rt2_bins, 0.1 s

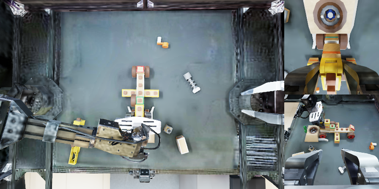R -2 -259 316, 0 79 -61, 100 1 1, 36. L -50 22 100, 26 -1 -97, 1 100 -1, 31. Camera -1 1 700, 4 2 -100, 1 -100 -2

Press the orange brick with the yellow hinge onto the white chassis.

0 128 128 129 128 129 128 109 128 128 127 128 128 128 255
